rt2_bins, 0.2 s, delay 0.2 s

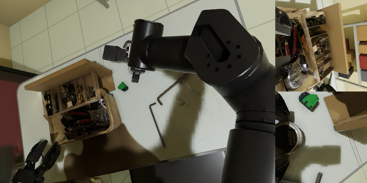R 508 -30 8, 19 43 -88, 91 -41 0, 68. L 271 324 195, 78 -24 -57, -29 -96 0, 45. Camera 230 -273 727, 22 34 -92, -23 -89 -38

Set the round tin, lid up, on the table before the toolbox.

0 128 128 128 129 129 129 77 128 128 128 128 128 128 114
